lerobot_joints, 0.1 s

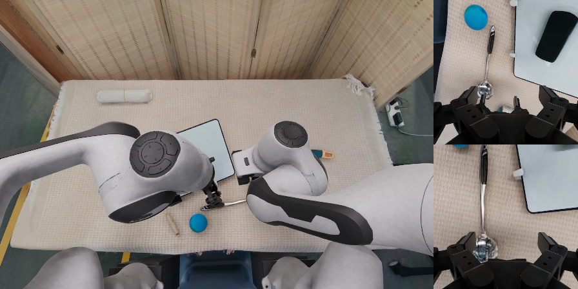R joints 63 -21 -55 -168 -20 154 -117, 316 -134 115, -3 15 -99, 99 17 0, 85. L joints -77 -42 40 -162 32 137 141, 285 -10 250, 12 -21 -97, 93 36 4, 85. Camera 130 -30 870, 38 0 -92, -4 -100 -1
{"right_j1.pos": 63.0, "right_j2.pos": -21.4, "right_j3.pos": -55.4, "right_j4.pos": -167.8, "right_j5.pos": -20.2, "right_j6.pos": 153.8, "right_j7.pos": -117.1, "right_grip.pos": 100, "left_j1.pos": -77.0, "left_j2.pos": -41.8, "left_j3.pos": 40.0, "left_j4.pos": -161.9, "left_j5.pos": 32.2, "left_j6.pos": 137.5, "left_j7.pos": 140.7, "left_grip.pos": 100}

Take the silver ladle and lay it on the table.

{"right_j1.pos": 55.2, "right_j2.pos": -26.5, "right_j3.pos": -48.0, "right_j4.pos": -165.9, "right_j5.pos": -30.8, "right_j6.pos": 143.4, "right_j7.pos": -109.0, "right_grip.pos": 100, "left_j1.pos": -77.0, "left_j2.pos": -41.8, "left_j3.pos": 40.0, "left_j4.pos": -161.9, "left_j5.pos": 32.2, "left_j6.pos": 137.5, "left_j7.pos": 140.7, "left_grip.pos": 100}
